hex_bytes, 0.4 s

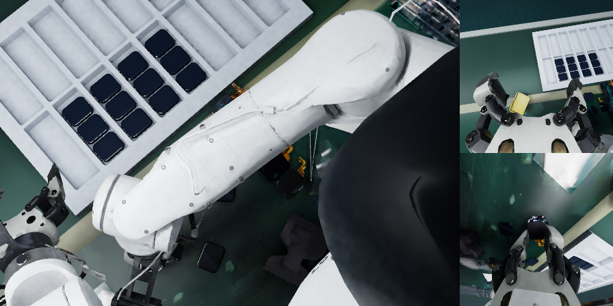R -121 1015 55, -5 98 -17, -96 0 27, 32. L -295 849 125, -45 56 69, 84 1 54, 120. Camera 1068, 0 98 21, 100 0 0

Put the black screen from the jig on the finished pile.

7F7804824800800800C57800800800800800800000
